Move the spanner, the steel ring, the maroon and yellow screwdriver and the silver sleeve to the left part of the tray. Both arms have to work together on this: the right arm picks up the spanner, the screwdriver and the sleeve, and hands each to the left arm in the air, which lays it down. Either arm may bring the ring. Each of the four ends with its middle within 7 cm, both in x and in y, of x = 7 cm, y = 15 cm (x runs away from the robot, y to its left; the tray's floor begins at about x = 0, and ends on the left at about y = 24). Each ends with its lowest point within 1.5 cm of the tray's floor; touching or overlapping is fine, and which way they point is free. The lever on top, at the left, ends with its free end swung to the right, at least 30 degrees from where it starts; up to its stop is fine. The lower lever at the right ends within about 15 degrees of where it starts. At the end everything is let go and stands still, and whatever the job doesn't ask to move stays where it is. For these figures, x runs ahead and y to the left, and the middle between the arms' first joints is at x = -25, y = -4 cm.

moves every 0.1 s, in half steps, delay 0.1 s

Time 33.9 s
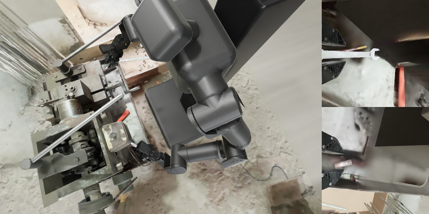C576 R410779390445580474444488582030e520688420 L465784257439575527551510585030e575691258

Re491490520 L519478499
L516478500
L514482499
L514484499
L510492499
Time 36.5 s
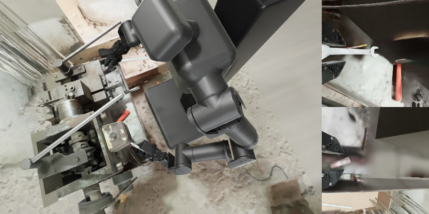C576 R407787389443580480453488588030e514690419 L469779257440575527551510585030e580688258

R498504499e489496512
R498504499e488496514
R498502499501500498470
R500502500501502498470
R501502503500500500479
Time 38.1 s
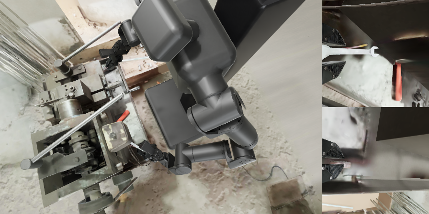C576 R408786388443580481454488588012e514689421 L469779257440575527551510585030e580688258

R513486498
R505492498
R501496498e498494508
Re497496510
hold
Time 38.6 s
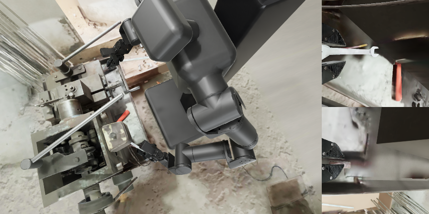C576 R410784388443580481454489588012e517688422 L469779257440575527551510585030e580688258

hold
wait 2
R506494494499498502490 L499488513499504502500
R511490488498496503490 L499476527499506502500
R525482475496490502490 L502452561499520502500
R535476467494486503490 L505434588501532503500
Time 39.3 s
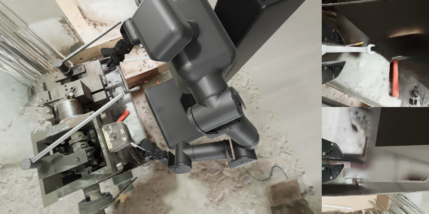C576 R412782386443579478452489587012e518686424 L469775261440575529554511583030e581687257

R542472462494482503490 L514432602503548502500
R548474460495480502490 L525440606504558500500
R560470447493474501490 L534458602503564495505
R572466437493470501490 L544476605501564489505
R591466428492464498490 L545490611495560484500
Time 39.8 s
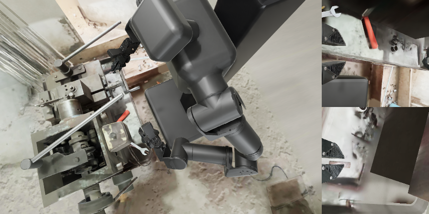C576 R423774374446576463437493577012e523679430 L476762286463575555586506550033e579684248

R605466419491458495490 L547496621491556479500
R615474418493454492490 L538490625488554480500
R620480418496452491490 L529482624488552481500
R622486422497452494490 L514478593491540488500
R624490423498452495490e485482519 L503480564494528494500
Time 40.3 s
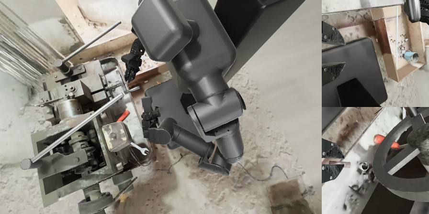C576 R452767352471575440410500544012e523669439 L488760317509583555599488502035e563692247

R627494425498454495490e484492512 L500494525497514498500
R624492423497456494490 L497498510
R618488425495460493490
R610486427495464493490
R582488445497474494490
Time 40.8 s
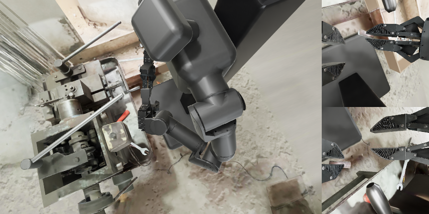C576 R483765334499574433401506508012e518668441 L488759320513584553599487496035e557695249

R552490461498482496490
R521494480498492499490
R507498492
hold
hold
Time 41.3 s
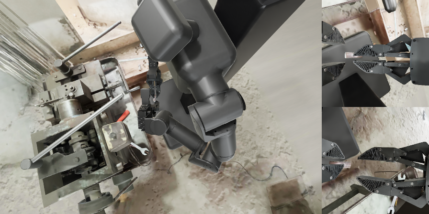C576 R490763329505573432400508501012e516670440 L488759320513584553599488496035e556695250

L503508506
L507516513
L509526521
L510534524
L508526518
L506516510
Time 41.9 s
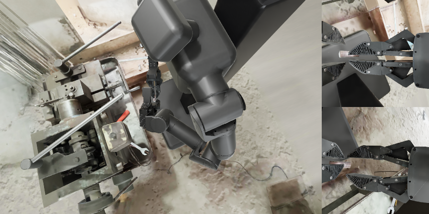C576 R490763329505573432400508501012e516670440 L490764323513584553599487496035e557696252

L500508504499500502465
L499504502500500500465
L499500502500500500475
L500500500500500500489
L500500500500500500489
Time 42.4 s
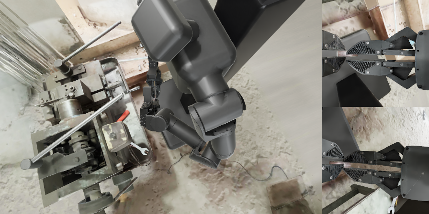C576 R490764329505573432400508501011e516670440 L490766324513584553599487496013e557696252

L500500500500500500489
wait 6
R500500500500500500517
R500500500500500500517
R500500500500500500514
R500500500500500500506
hold
hold
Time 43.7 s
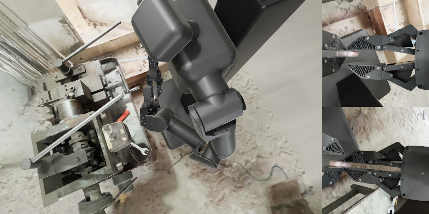C576 R490764329505573432400508501027e516670441 L490766324513584553599487496013e557696252

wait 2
R497490510
R496480519
R478482531499512502500 L502504485501490503490
R460486537496522502500 L504506472502480504490
R430510534493540505506 L512512442504462505490
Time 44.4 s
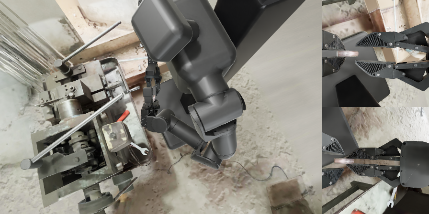C576 R485759334499572430401506508027e519668441 L490766322508584554599489502013e562694252

R404532528489554507506 L510516418506448506490
R391542521487560507508 L505518402506440506490
R384538517484562507506 L491512403507436508490
R382534509484562512505 L478506405507436508490
R388538508488562514500 L471502405508436509490
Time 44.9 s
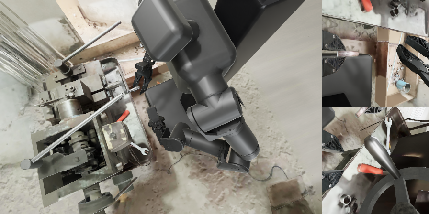C576 R457767338456561434417502556036e530674430 L486769300471579554585496552013e581685253

R395542498492558514500e517568404 L462502409509434512490
R399546491495552513500 L464506409508434509490
R426536488498534508500 L465510411512436507490
R449526489500520504500 L463512410512436507490
R475514495501510503500e463518504 L463520408511434504490
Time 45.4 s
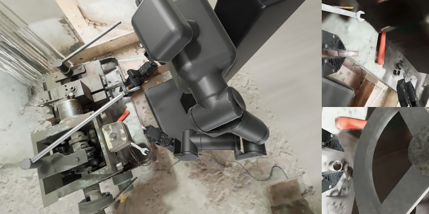C576 R436775338430553453443498582037e532686413 L477770279440571537548496588013e589683265

R493506496e459508527 L464522409513434501490
R505504496 L461530407513436493490
R505502496 L455534405512438491490e445540529
L449536423509450492490e441540503
Re477500521 L454542439506462490490
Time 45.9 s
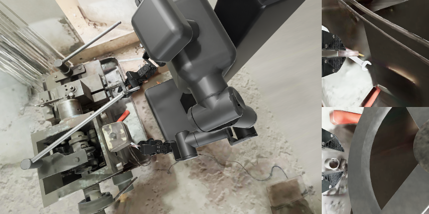C576 R434776337428552455446497584037e526688414 L467777257430572506493485599013e582690280

Re473500524 L463540468504478493490
L471536486503492499490e468516471
L485526494e490504457
R501502503 L492516498
R501502503 L494506503500500500516
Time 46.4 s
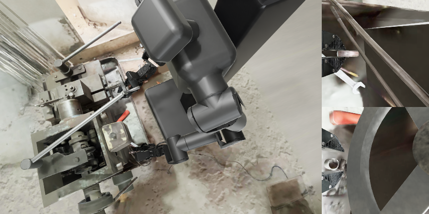C576 R434776337428553455446497584037e524688416 L461786250433574498479483596013e573696276

Re483500513 L496502502500500500516e500500488
Re485500510 L497498501500500500514e502498488
L498498499500500500506
hold
hold
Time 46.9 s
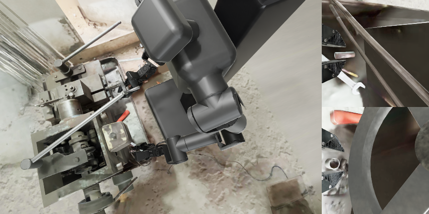C576 R434777337428553455446497584037e522688418 L461787250433574498478484596028e573696275

hold
hold
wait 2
L507492499
L513486501
L530472503499504502500
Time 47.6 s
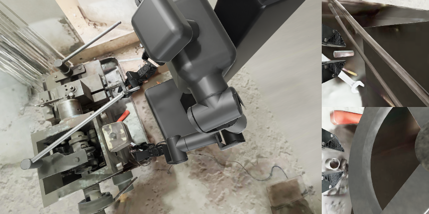C576 R434777337428553455446497584037e522688418 L461785250433574498479483596028e574695274

L542462508497510501500e554466469
L553456512494518503514e567454455
Re487500511 L557452516491524504514
Re485500510 L566452521491532504522
L567448515488536505515
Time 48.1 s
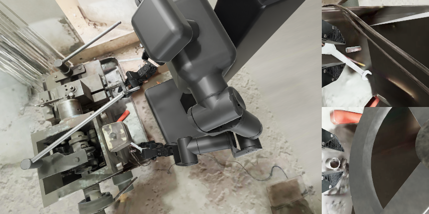C576 R434777337428553455446497584037e521688418 L471775253431572505493487599041e587685267

L571448504484540505517
L574446503484544505511
L562460496487536502507
L549474495491526500500
L524486498496512500500
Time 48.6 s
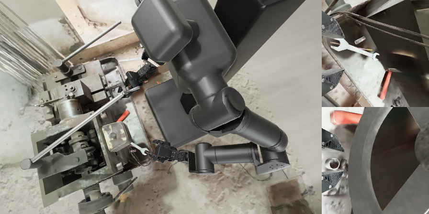C576 R434777337428553455446497584037e520688419 L487762255432570520526498596060e599668255

L510496499
hold
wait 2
R497508498500504500500
R493516496498508499500
R491522492497512498500
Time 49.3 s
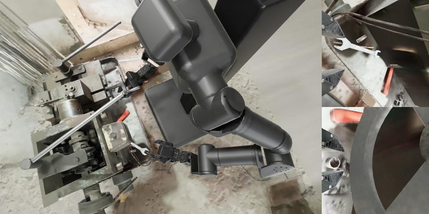C576 R434778337427553456447497585037e520689418 L489761255432571521530500596060e601665253

R487526490497514498500
R485526489498512499500
R485526489498512499500e477520476
R487520490498508499500e473514487
R491514488
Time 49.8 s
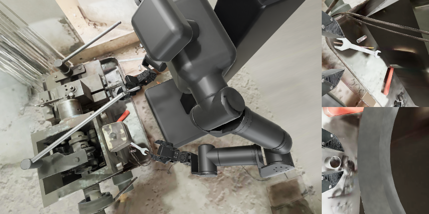C576 R431784336423553464457500590037e518693410 L489761254432571521530500596060e601665253

R494510494500500500492
R499510497500500500492
R502504497498500499491e486502504
R501502498500500500495e487500507
hold
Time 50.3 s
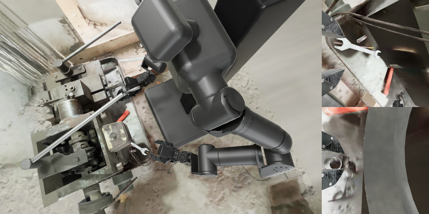C576 R430786335423553464458500591029e515695409 L489761254432571521530500596060e601665253

hold
hold
hold
R501498498500500500472
R501498498500500500473
R501500498500500500476
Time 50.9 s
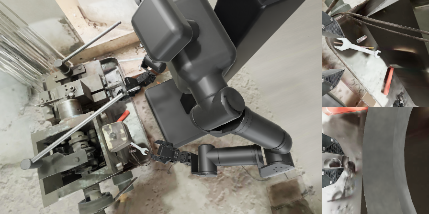C576 R430786335423553464457500590025e515694410 L489761254432571521530500596060e601665253

R500500500500500500476
R500500500500500500476
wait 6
R503492502
R509486505
R516472509
R522462510
R520466509
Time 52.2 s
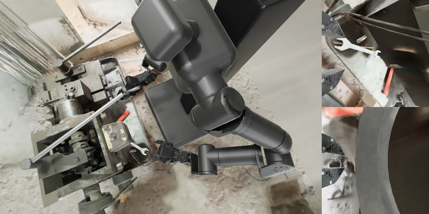C576 R432782336423553464457500590025e516693412 L489761254432571521530500596060e601665253

R514478508e500486528
R506490506e495492518
R503496499
hold
hold
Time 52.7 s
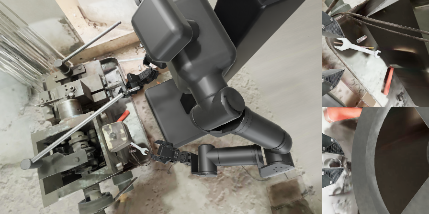C576 R434778337423553464457500590025e517690417 L489761254432571521530500596060e601665253

hold
R506490497498494499490
R513482493497490501490
R544468488499474502490
R573456481499460502490
R602464477506454501490
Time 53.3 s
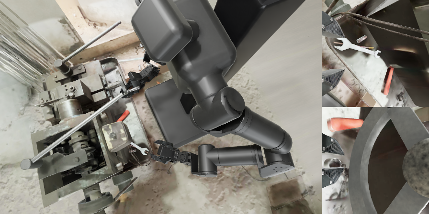C576 R441772334430551450443500582025e516686424 L489761254432571521530500596060e601665253

R621476472513454501490
R628488453518460496490e516474525
R622492438519464495490e524490502
R604490421516464493490
R590492413517460491490
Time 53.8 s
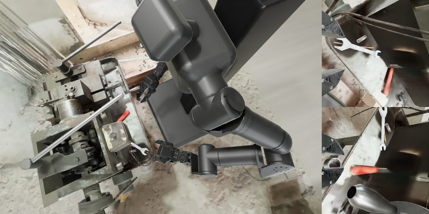C576 R468769324450561438419491558025e516681431 L489761254432571521530500596060e601665253

R555486395512462495490
R533482381505464498490
R503478373499468502490
R488476371496470502490e466556419
R472480379496472502490e459552415
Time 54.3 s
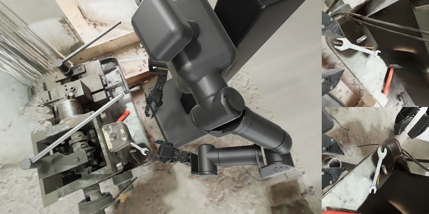C576 R480767295476568430404491525025e508691418 L489761254432571521530500596060e601665253

R469486388497474501490
R457502409502480504490
R453516425507484504490
R454532444511488504490
R450538454515492506490
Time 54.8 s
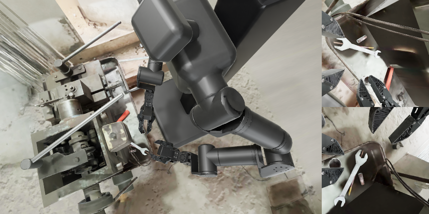C576 R473769275487570430401490508025e498700400 L489761254432571521530500596060e601665253

R454544460516494504490
R455544461514492503490
R461540471513494501490e448498441
R469534478513496498490e451496449
R478528485510496494490
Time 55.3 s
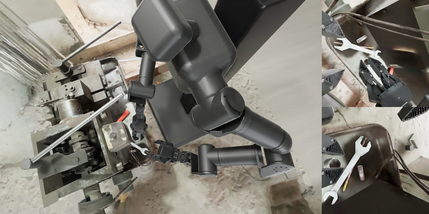C576 R463780267491579439401489501025e486701384 L489761254432571521530500596060e601665253

R485522489508496493490
R491520495507498492490
R495516497505498491490
R496514500504500493490
R493508496505500496490e473492487
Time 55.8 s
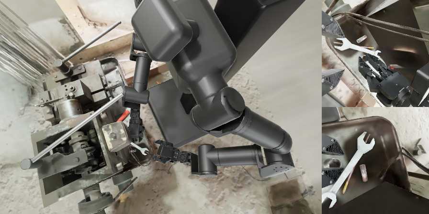C576 R461786266497583444400495498025e481700378 L489761254432571521530500596060e601665253

R498504496502500497519e477494492
R492500498502500501519
R496502502502500501516
R500500500500500500507
hold
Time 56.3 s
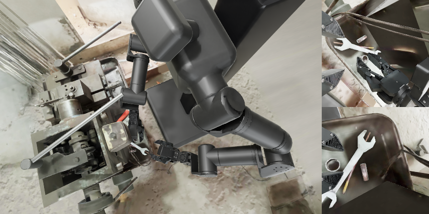C576 R461786266499584445400497498042e478700376 L489761254432571521530500596060e601665253

hold
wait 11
R500496500
R502490501
R502482501497500505500
R502478504492502509500
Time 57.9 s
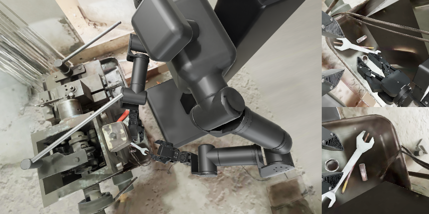C576 R461784266498583444400496498042e478700377 L489761254432571521530500596060e601665253

R509480508492502509500
R516480509493502508500e501500531
R516478509492502507500e498500531
R515478511490502506500
R522474517489504503507
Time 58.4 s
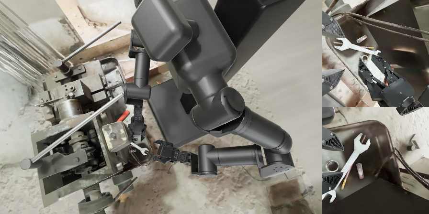C576 R463779267491578439401489501042e480700385 L489761254432571521530500596060e601665253

R529470521490504501507
R532464525488504500510
R535460527487506499506
R539460533486506497509
R541458533486506497506
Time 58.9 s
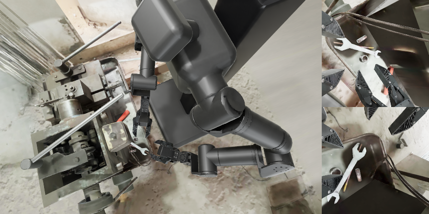C576 R470769272487571431401489507053e486700396 L489761254432571521530500596060e601665253

R531470527490506497506
R524480518492504498500
R510490510
R504498505
hold
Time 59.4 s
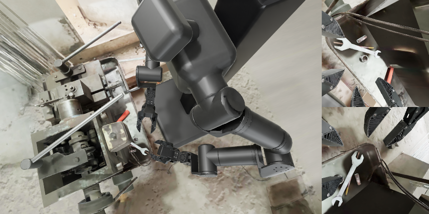C576 R476764277486566426401491511059e491698405 L489761254432571521530500596060e601665253

hold
hold
hold
hold
hold
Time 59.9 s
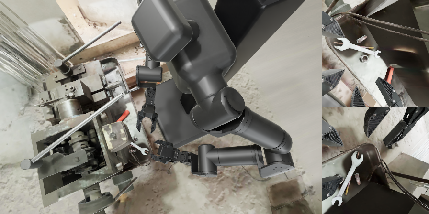C576 R476764277486566426401491511059e491698405 L489761254432571521530500596060e601665253

hold
hold
hold
hold
hold
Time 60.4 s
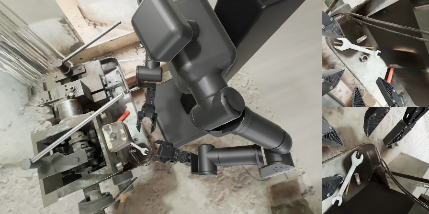C576 R476764277486566426401491511059e491698405 L489761254432571521530500596060e601665253

hold
hold
hold
hold
hold
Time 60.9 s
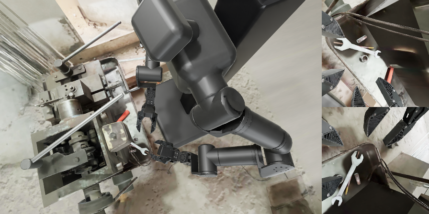C576 R476764277486566426401491511059e491698405 L489761254432571521530500596060e601665253

done
